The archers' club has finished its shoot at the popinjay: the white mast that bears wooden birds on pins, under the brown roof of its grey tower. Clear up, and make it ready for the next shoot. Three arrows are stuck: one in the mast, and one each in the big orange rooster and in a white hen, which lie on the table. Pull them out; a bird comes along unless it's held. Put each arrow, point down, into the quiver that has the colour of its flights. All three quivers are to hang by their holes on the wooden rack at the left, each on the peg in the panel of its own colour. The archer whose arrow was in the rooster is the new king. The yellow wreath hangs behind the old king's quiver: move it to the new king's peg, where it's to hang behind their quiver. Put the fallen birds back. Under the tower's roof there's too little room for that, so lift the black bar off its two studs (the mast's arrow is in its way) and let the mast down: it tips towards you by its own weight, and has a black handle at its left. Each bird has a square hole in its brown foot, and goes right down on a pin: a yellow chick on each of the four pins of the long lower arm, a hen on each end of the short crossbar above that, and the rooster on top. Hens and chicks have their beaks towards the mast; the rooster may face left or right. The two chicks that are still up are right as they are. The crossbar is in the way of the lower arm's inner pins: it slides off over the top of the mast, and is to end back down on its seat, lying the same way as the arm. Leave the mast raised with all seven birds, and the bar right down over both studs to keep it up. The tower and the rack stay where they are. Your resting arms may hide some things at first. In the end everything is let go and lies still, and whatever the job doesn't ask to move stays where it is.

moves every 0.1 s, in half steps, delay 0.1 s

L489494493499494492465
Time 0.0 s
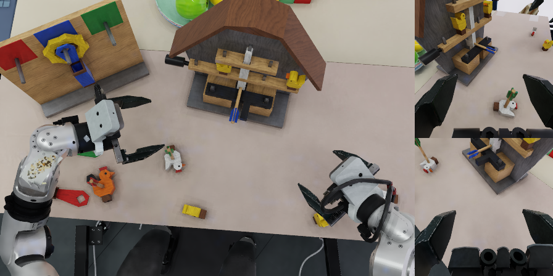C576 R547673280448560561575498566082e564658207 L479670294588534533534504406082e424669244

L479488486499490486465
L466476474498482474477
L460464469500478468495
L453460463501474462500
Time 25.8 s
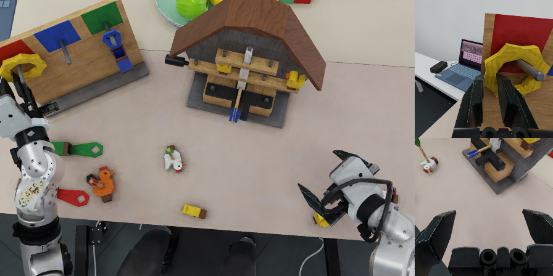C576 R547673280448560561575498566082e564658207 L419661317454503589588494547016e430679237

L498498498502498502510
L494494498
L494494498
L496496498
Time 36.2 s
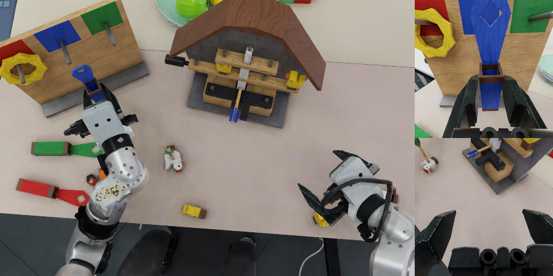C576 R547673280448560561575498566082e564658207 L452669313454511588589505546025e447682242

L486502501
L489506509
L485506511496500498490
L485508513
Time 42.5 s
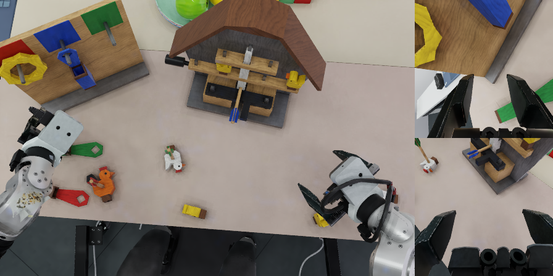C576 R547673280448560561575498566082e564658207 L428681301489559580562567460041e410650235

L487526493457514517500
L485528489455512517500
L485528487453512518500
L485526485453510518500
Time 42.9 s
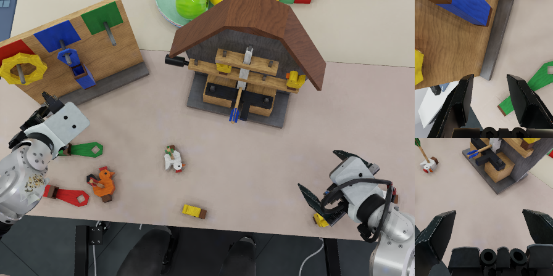C576 R547673280448560561575498566082e564658207 L429682300493575566549560437041e412643241

L483526485455510517500
L487528483457512517500
L487528483457516515500
L487528483459520515500
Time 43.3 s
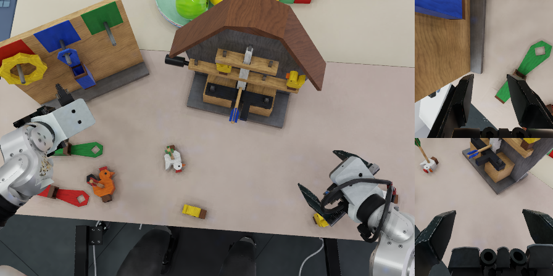C576 R547673280448560561575498566082e564658207 L429684298490588546536546419041e415639246

L487528481461520515500
L486530479463522515500
L486530477465524515500
L486528479469524512500
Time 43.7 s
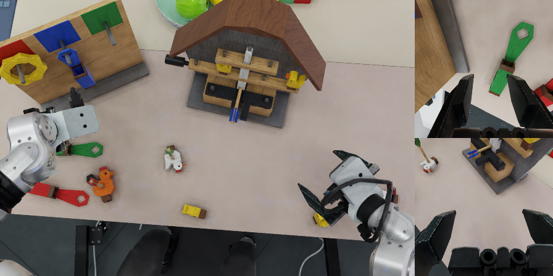C576 R547673280448560561575498566082e564658207 L427688294487596526519528406041e417637249

L489524483475522510500
L489518489481518507500
L492510495488510505500
L494506498490508503500
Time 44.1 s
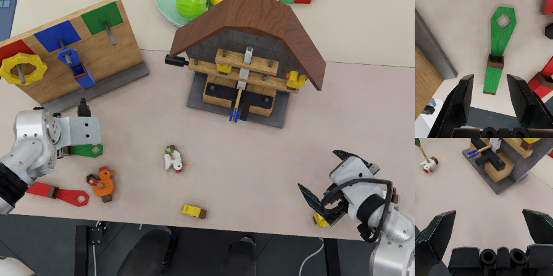C576 R547673280448560561575498566082e564658207 L425691291484598514505515401041e418638250

L496506498490508503500
L496508496490510505500
L494510494488510505500
L494508496490508505500
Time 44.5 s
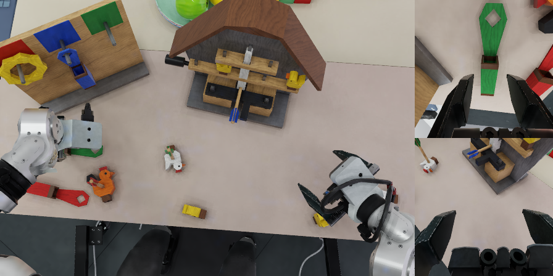C576 R547673280448560561575498566082e564658207 L424693289482598508498508400041e418638251

L496504500494504502500
L496500504
L498496506
L498496506
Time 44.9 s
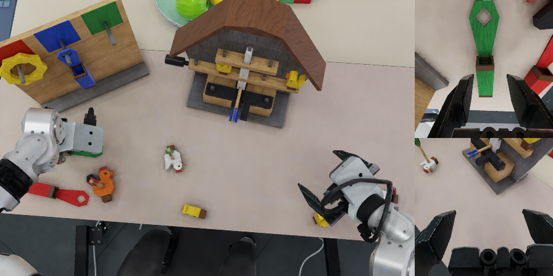C576 R547673280448560561575498566082e564658207 L424694289481598505495504400041e419639251

L498496506
L498496506
L498496506
L500496506
L500498504
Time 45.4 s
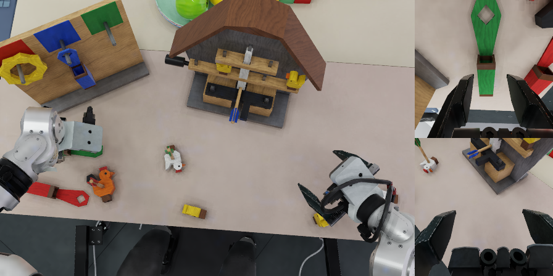C576 R547673280448560561575498566082e564658207 L424694289481598506496505400041e419639251

hold
hold
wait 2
L496514502
L494528504500498498500
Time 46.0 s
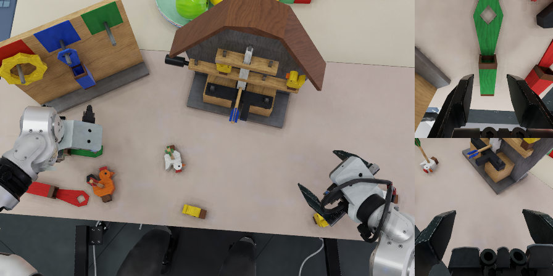C576 R547673280448560561575498566082e564658207 L424694290481598506496505400041e419639252

L492540505
L492540503
L496532500
L496524498
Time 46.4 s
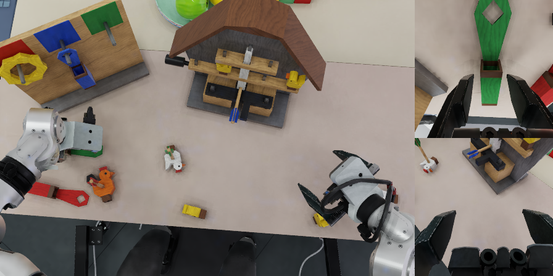C576 R547673280448560561575498566082e564658207 L422700291481598506497505400041e420642252

L500514498
L500508496
L500504496498500498460
L500504496498500498460
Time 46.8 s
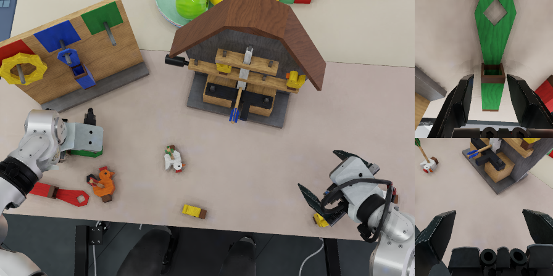C576 R547673280448560561575498566082e564658207 L422701291481598506497506400028e420643252

L500504496498500500472
L500504494498498500476
L500504494498498500476
L500504496498500500476
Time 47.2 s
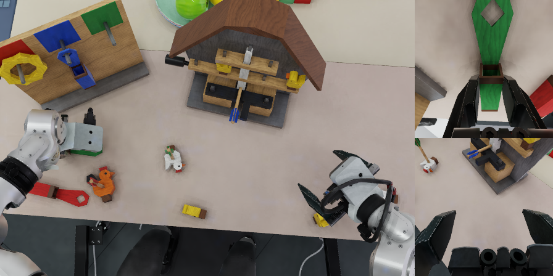C576 R547673280448560561575498566082e564658207 L422701291481598506497506400025e420643252

L500504496
L500504496
L500504496
L500504496
L500490496
L500476496
L500456498
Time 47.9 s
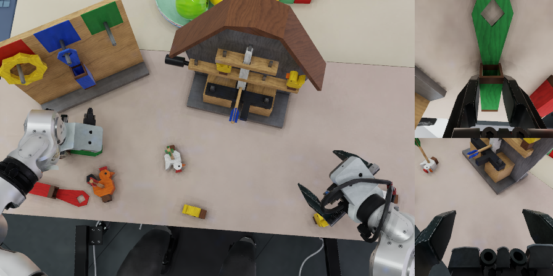C576 R547673280448560561575498566082e564658207 L422701290481598504497504400025e420642252

L500438506
L500454506
L502474506
L501488508
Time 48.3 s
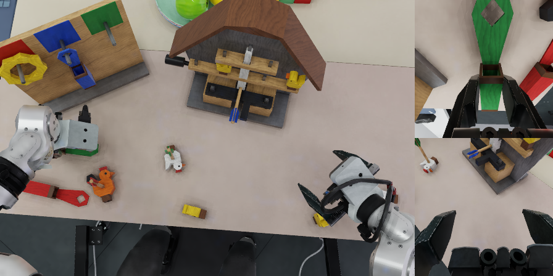C576 R547673280448560561575498566082e564658207 L422694289481598503497503400025e419639251

L499488510
L499488512
L501488510
L501490508
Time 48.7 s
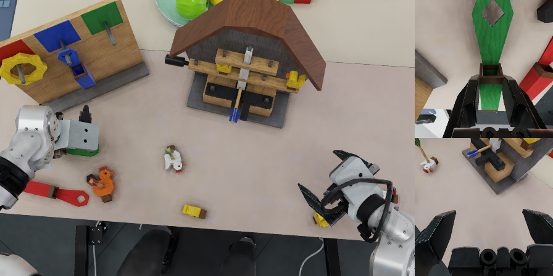C576 R547673280448560561575498566082e564658207 L422694290482598504497504400025e419639251

L500494506
L498496504
hold
hold
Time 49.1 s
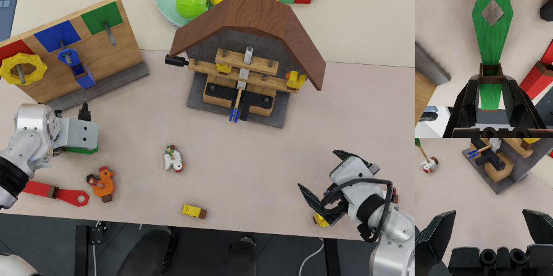C576 R547673280448560561575498566082e564658207 L422693290481598505497505400025e419639251

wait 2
L510496503506494494490
L517492507509488487490
L529486512516480477490
L539484513520474470490
L543480515522472468490
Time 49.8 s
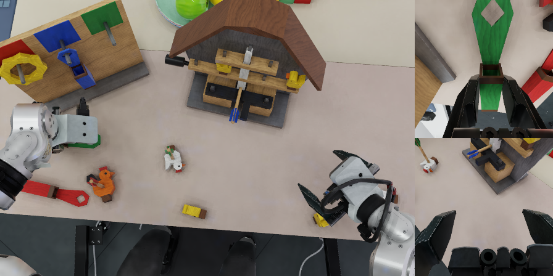C576 R547673280448560561575498566082e564658207 L425691292490599513507514401025e418638250

L545480515522472466490
L543478515522472466490
L545478515522470466490
L545476517524470466490
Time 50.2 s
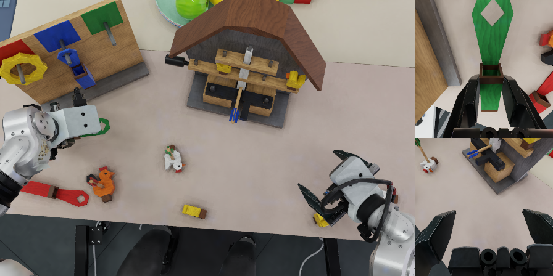C576 R547673280448560561575498566082e564658207 L433688295505596526527524407025e416639248

L545476517524472466490
L543474517524472466490
L546472519524472466490
L543472517524472468490
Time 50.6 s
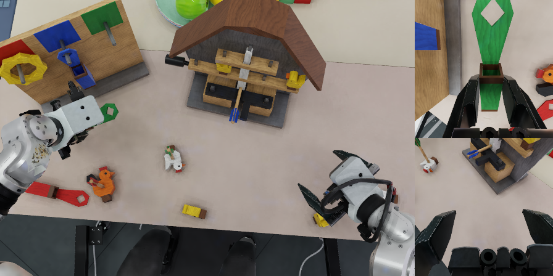C576 R547673280448560561575498566082e564658207 L440685298516590542548530417025e415641247

L545472517524472468490
L547472516524472468490
L545472517526472468490
L543470515528472470490e502534498
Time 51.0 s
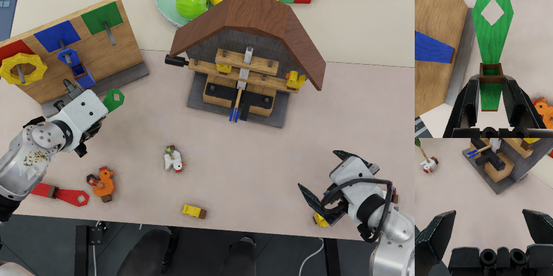C576 R547673280448560561575498566082e564658207 L449683301523579557566530432025e415646246

L541468515530472472490e506538500
L543470513530472476490
L545476511530472476490
L539476511531470480490
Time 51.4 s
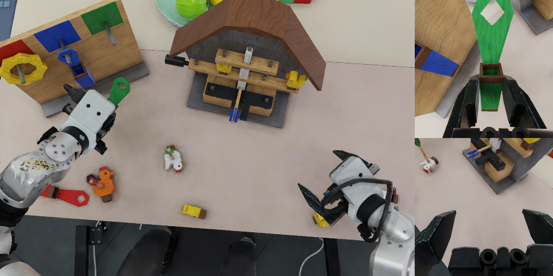C576 R547673280448560561575498566082e564658207 L457679304521564574581530451025e418654247

L537476511531470480490
L537476511531470480490
L535478509531468482490
L535480507531468482490
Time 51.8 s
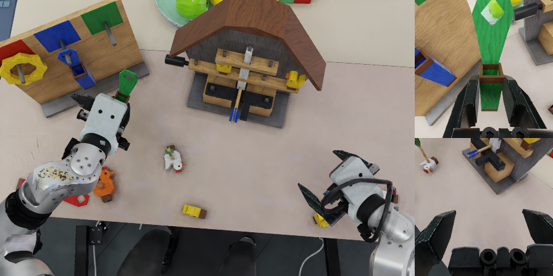C576 R547673280448560561575498566082e564658207 L464676308513547588592527473025e424664248

L535484507531470484490
L533484510531470484490
L533482510531468484490
L535484507531468484490
